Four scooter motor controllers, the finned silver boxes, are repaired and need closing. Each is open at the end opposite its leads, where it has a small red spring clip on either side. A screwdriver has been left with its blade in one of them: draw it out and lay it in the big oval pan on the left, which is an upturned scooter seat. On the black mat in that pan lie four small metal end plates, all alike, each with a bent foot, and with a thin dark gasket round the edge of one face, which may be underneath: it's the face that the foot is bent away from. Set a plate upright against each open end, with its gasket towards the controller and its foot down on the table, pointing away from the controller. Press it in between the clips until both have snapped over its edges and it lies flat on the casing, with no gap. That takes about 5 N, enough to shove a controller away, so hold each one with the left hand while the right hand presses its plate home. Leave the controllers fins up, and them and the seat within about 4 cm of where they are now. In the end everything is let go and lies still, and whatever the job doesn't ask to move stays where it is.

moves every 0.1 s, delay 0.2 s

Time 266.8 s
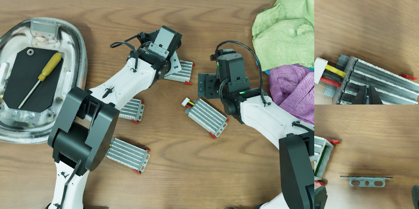C571 R546715343493578562600502508087 L512716355520586547592467523003

R503498500 L499510498
L498510498
L498510498
L498510498
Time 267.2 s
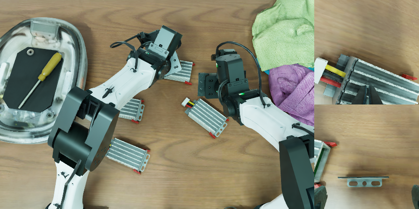C571 R547714343497577563600500505087 L512716355520586547592467523003

L499510498
L499510498
L499510498
L499510498
R497501500 L499510498
R495502500 L498510498
R494507503 L498510498
R495512505 L499510498
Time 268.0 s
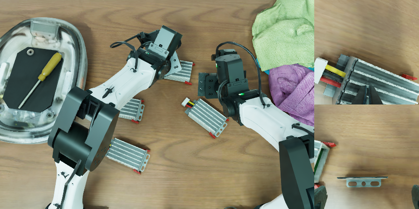C571 R547714343497577564600500505087 L512716355520586547592467523003

R497514505 L499510498
R499519504496501499500 L499510498
R500518505496501499500 L499510498
R500516508 L499510498
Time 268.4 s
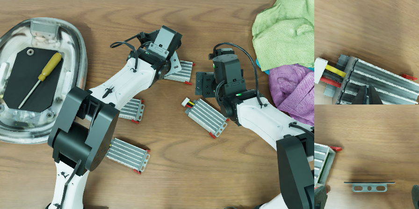C571 R545714344496576565600501506087 L512716355520586547592467523003

R499513511 L498510498
R499511512 L498510498
R500508512 L498510498
R499506514 L499510498
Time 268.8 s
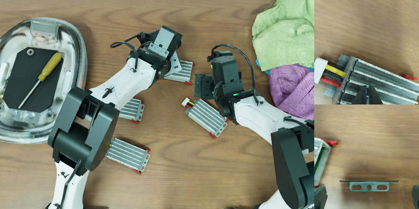C571 R545719344496578563600500506087 L512716355520586547592467523003

R499504513 L499510498
R500503512 L499510498
R500502510 L499510498
R500502510 L498510498
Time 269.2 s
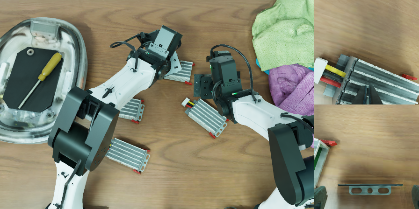C571 R545720345496578563600500506087 L512716355520586547592467523003

R500502510 L498510498
R500502510 L498510498
R501502507 L499510498
R502502504 L499510498
R502501503 L499510498
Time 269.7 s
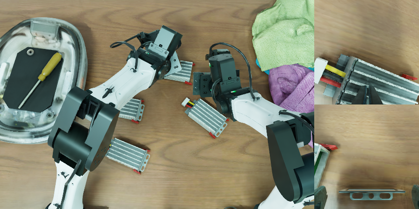C571 R544720347496578563600500506087 L512716355520586547592467523003

R502500502 L499510498
R501500501 L499510498
L499510498
L498510498
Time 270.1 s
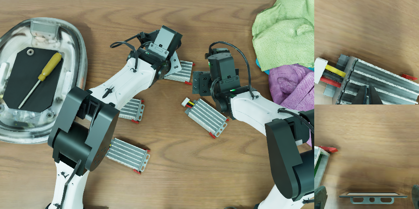C571 R544721347496578563600500506087 L512716355520586547592467523003

R501501500500500500463 L499510498
R501501500500500500463 L498510498
R501500499500500500482 L498510498
R499501498499499500487 L499510498
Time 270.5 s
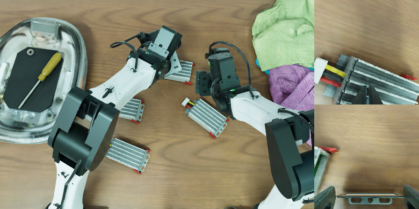C571 R544720348497577563600500505066 L512716355520586547592467523003

R499501498499499500487 L499510498
R499501498500499500487 L499510498
R499501498 L499510498
R499501498 L499510498
R499501498 L498510498
R499501498 L498510498
L498510498
L499510497
L499510497
R501501498 L499510498
R501501498 L498510498
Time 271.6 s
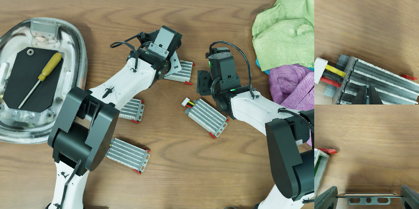C571 R544720348497577564600500505063 L512716355520586547592467523003

R501501498 L499510498
R500501498 L499510498
R501501498 L498510498
R501501499 L498510498
R501496499 L499510498
R500491499 L499510498
R499491499497496499490 L499510498
R498491501496491497490 L499510498
R495491505495485496490 L499510498
R494491508494479496490 L498510498
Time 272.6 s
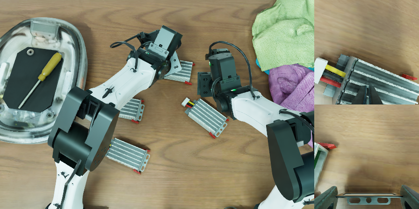C571 R545721346497579561600498507063 L512716355520586547592467523003

R492491510495475496490 L498510498
R490491513496473497490 L498510498
R489492513496472498490 L499510497
R488493513496471499490 L499510497
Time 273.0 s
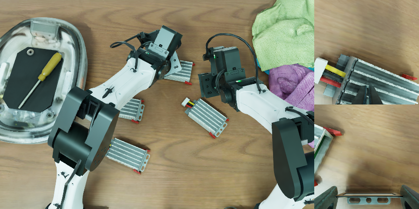C571 R545720345490585551597495526063 L512716355520586547592467523003

R488493513498470500490 L499510498
R488492514499470502490 L498510498
R488492513499470503490 L498510498
R488492513500469504490 L499510498
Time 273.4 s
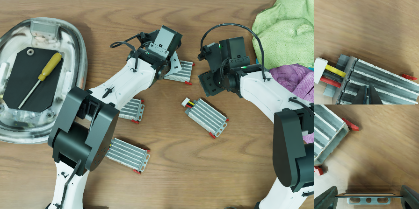C571 R543720345480590540586497551063 L512716355520586547592467523003

R487492513501469506490 L499510498
R487493512502469507490 L498510498
R487493512503470509490 L499510498
R487492511504470510490 L499510498
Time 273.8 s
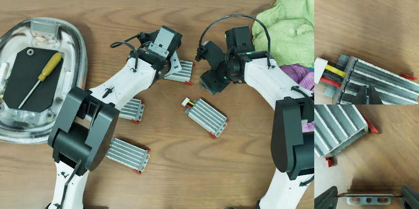C571 R542720346468591527568503573063 L512716355520586547592467523003

R487492511506470512490 L498510498
R487492511507471513490 L498510498
R486493510508471515490 L499510498
R486493510509472516490 L499510498
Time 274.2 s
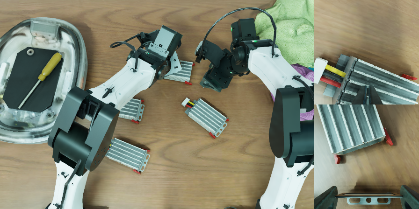C571 R540720347455588516545507589063 L512716355520586547592467523003

R487493510510475516490 L499510498
R487493509510477516490 L499510498
R489494508509482514490 L498510498
R490495508508487511490 L498510498
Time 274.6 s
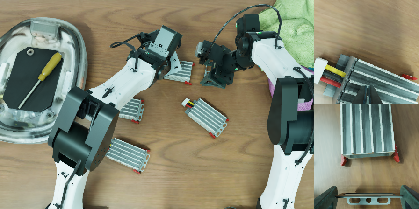C571 R538720349442581507521507598063 L512716355520586547592467523003

R491496507505493508490 L499510498
R491497506503496506490 L499510498
R493497506502498504490 L499510498
R494497506501499504490 L499510498
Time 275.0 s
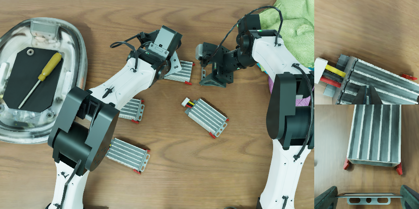C571 R536720349435576504509502600063 L512716355520586547592467523003

R495497506501499503490 L499510498
R496497506501500503490 L498510498
R496497506501500503490 L498510498
R496497506500500503490 L498510498
R497498506 L499510498
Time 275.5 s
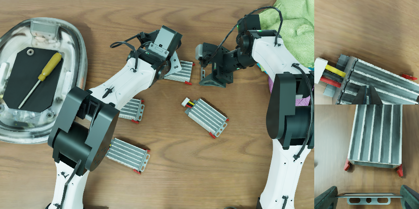C571 R535720349434575503508502600063 L512716355520586547592467523003

R498498504 L499510498
R499498502 L499510498
R499498501 L499510498
L499510498
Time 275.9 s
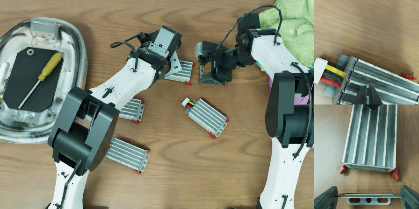C571 R535720350432574504507501600063 L512716355520586547592467523003

L498510498
L498510498
L498510498
L499510497
R500501499 L499510497
R498501499 L499510498
R496501498 L498510498
R494501498500500501490 L498510498
R491502497 L499510498
R489502495 L499510498
R487503493499499501490 L498510498
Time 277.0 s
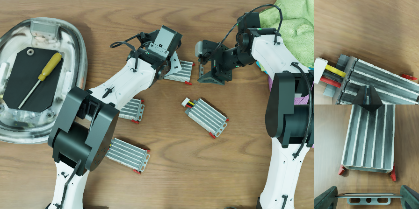C571 R534719351432573505508501600063 L512716355520586547592467523003

R487503490 L498510498
R488504489 L499510498
R490504489 L499510497
R492502491 L498510498
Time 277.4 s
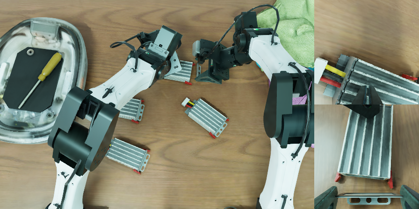C571 R532719352431573505507499600063 L512716355520586547592467523003

R494501491 L498510498
R495501491 L498510498
R495501492 L499510498
R495501492 L499510497
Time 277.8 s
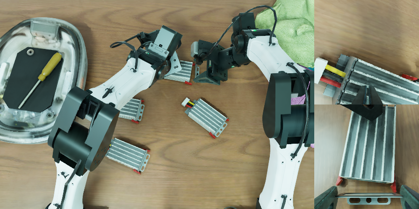C571 R531720351431573505507500600063 L512716355520586547592467523003

R495499493 L499510498
R496500493 L498510498
R497500495 L498510498
R499500497 L498510498
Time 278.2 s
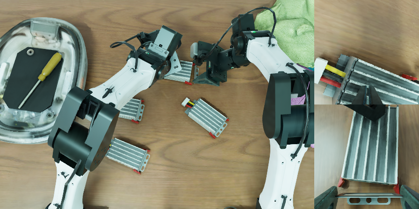C571 R530720350431572504507501600063 L512716355520586547592467523003

L499510498
L499510498
L499510498
L499510498
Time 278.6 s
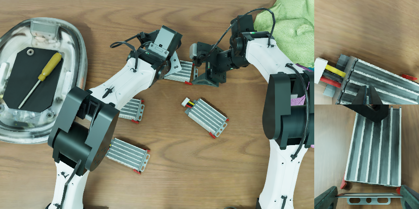C571 R530720350431572505507501600063 L512716355520586547592467523003

L498510498
L498510498
L500505501500500500500
L502501504503500499500
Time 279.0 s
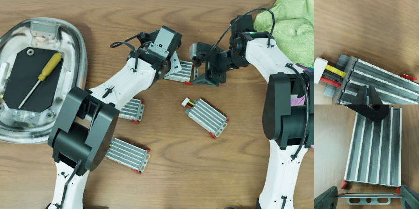C571 R530720350431572505507501600063 L512716355520586547592467523003

L502498504503500499500
L502494504503500499500
L501488504503500499500
L501484504503500499500
L501484504503500499500
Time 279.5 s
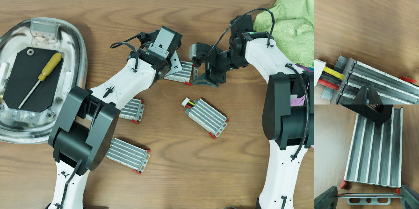C571 R530720349431573504507501600063 L512716356520586547592466522003

L502484504503500499500
L502484505504500499500
L502483506504500499500
L500484505503502498500
L499483504503503497500
L495484502502507495500
L491484499500511492500
L489485498499512492500
R500499502 L489484498500510493500
R501500502 L493484499502507496500
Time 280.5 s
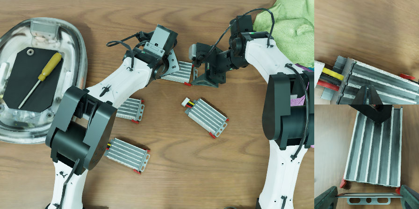C571 R530720349431572504507501600063 L511716355527586544591463518003

R501499502 L495485500503504498500
R501499502 L496489501504503499500
R501499502 L495492502504502499500
R501499502 L495496501503501499500
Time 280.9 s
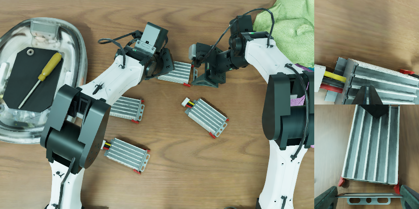C571 R530720349431572504507501600063 L510716354532586540590460513003

R501499502 L495499500
L495502500
R500499502 L494503499501500501500
L494505498
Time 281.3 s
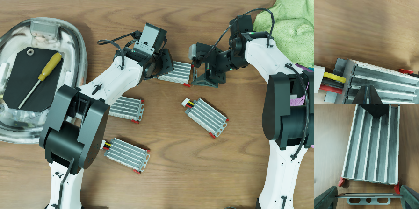C571 R530720349431572504507501600063 L510716354534585541590458512003

L493508497499500502500
L493509495
L493509496
L493509495498500503500
L493509495498500503500
L493509496
L493508497
L493508497
L493508497
L494508497
L494508497
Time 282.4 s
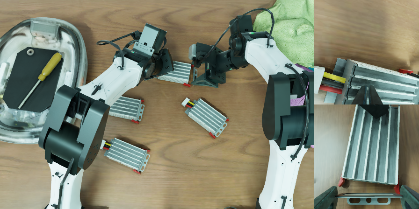C571 R530720349431572504507501600063 L510716354534584541590458512003

L494508497
L494508496
L494508496
L494508496
L494508496
L494508496
R500500500 L494508496
R499500499 L494508496
R499500498501500500490 L494508496
R498500497 L494508496
R498500496 L494508496
R498500496 L494508496
R498500496500502500490 L494508496
R498500497500503500490 L494508496
R498500495499504500490 L494508496
R498500495499504500490 L494508496
R498500495499504500490 L495508497
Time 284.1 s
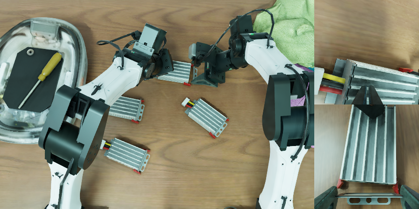C571 R529720350431572506508500600063 L510716354534584541590458511003

R498500495499503499490 L495508496
R498500495499503499490 L495508497
R497500496499503499490 L495508496
R497500495499503499490 L495508497
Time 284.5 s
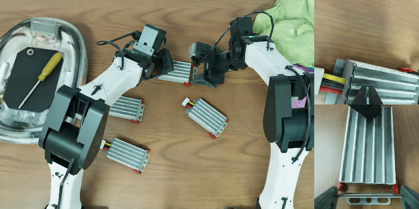C571 R529720350431572509513500599063 L510716355534584541590458511003

R497500496498503500490 L495508496
R498500496 L495508496
R499500496 L495508496
R499500496 L495508496
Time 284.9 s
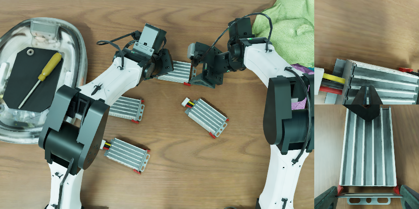C571 R528720350432572510515500599063 L510716355534584541590458511003

R500500496 L495508496
R500500497 L495508496
R500500498 L495508496
R500500498 L495508496
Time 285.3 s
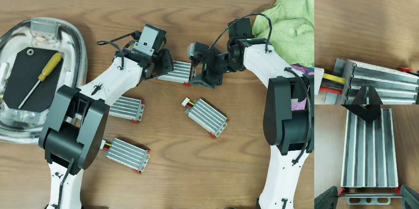C571 R528720350431572510516501599063 L510716355534584541590458511003

L495508496
L495508496
L495508497
L495508496
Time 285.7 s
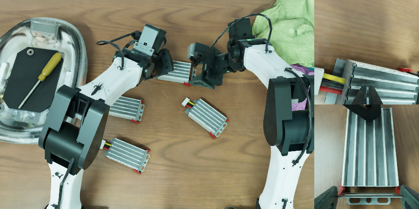C571 R528720349432572511516501599063 L510716354534584541590458511003

L495508497
L495508496
L498508495498501501500
L501509494
L501509494
L502509493498501501500
R499500500 L502509493498502500500
R496501500501499501490 L501510493497501501500
R493501500501499502490 L500510493497501501500
R493501500 L500509494
R491501500500498503490 L500509495
R490501500499498503490 L500509495
R490501500499498503490 L500509495
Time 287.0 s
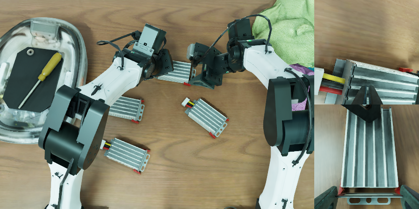C571 R528720350432572511516500599063 L510716354534584541590458511003

R490501500500498503490 L500509495
R491501501500498503490 L501509494
R491501500499498503490 L501509494
R491501500499498503490 L500509495
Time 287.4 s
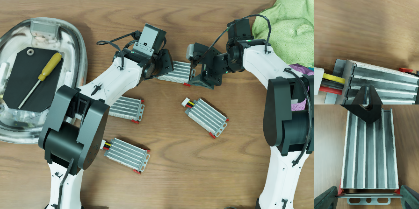C571 R528720349432572511516500599063 L510716354534584541590458510003

R491501500499498503490 L500509495
R492501501499498503490 L501509495
R493501501500498503490 L501509494
R494501501500499503490 L500509495
R496501502 L500509495
R496501501 L500509495
R496501501 L501509495
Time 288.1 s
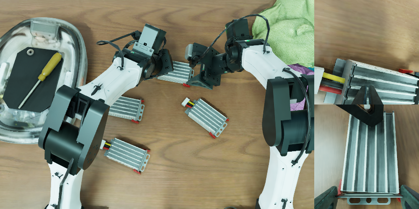C571 R527720349431572510516501599063 L510716354534584541590458510003

R497501500 L501509494
R498501500 L501509494
R498501500 L502509494
R498501500 L502509494
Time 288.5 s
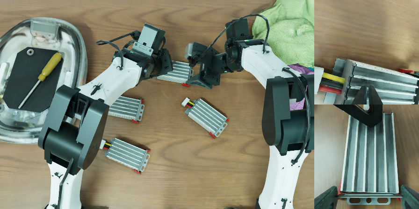C571 R526720350430571510516501599063 L509716355534584541590458511003

R498501500 L502509494
L502509494
L502509494
L502509494
L502509494
L502509494
L502509494
R497501500500499500507 L504508493
R496501499 L505508492498502500500
R494502499500498498500 L506509492498503500500
R492502499500498497500 L506509491497503500500
R492502499500498497500 L506509490497503500500
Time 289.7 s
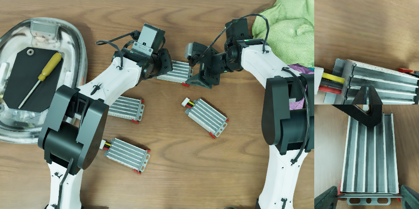C571 R526720350430570510515501599064 L509716355534584542590458511003

R493502498500498497500 L506509491497503499500
R494502497 L507509491497503499500
R495502497 L507510490497503499500
R495502497 L507509490497503499500
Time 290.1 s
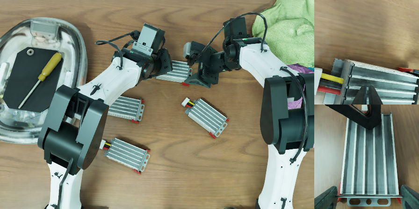C571 R525720350430571510515501599064 L509716355534584542590458511003

R495501497 L507509490497503499500
R495502497500500498500 L507509490497503499500
R496502496 L507510490496503499500
R496502496499502498500 L507509490497503499500
R497502495499503498500 L508509490497503499500
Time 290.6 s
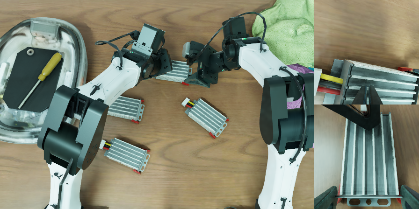C571 R525720351431571510515501599064 L509716355534584542590458511003

R498502495499504498500 L508510489496503499500
R500502494499505498500 L509509489496503499500
R502503494498505497500 L509509490496503499500
R503502494498505496500 L510508490497504499500
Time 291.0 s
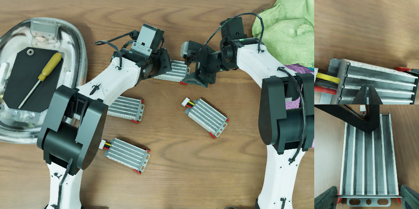C571 R523720351430570511516501599064 L508716355533584542590459511003

R503502494498504496500 L510508490497504499500
R504502494498504496500 L510508490497504498500
R504502494498504496500 L511509490496504498500
R504502494498504496500 L510509489496503498500
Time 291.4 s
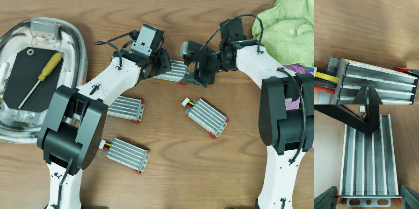C571 R522720351429570512517501598064 L508716355533584543591459511003

R504502494498503496500 L511509489496503498500
R505502494498502495500 L511509489496503498500
R505502494498500495500 L511509489496504498500
R505502495499499495500 L511509489496503498500
R505502496500499495500 L511508490496503498500
R505502496500499495500 L511508490496503498500
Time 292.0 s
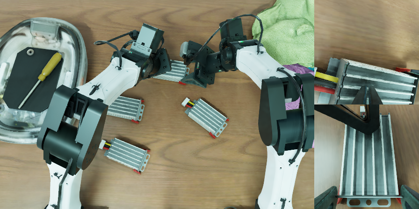C571 R522720351430570512518501598064 L508716355533584543591459511003

R505501496500499496500 L511508490496504498500
R505502496500499496500 L511508490496504498500
R505502496500499496500 L511508490496503498500
R505501497500499496500 L511508490496503498500
R505501497500499497500 L511508490496503498500
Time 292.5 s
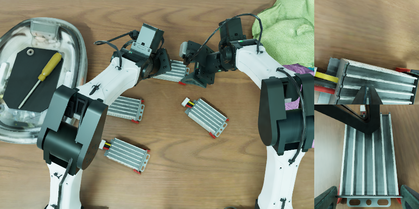C571 R522720351430571512517501598064 L508716355533584543591459511003

R505502498 L511508490496504498500
R504501499 L511508490496503498500
R504501499 L511508490497503498500
R504501499 L511508490496503498500
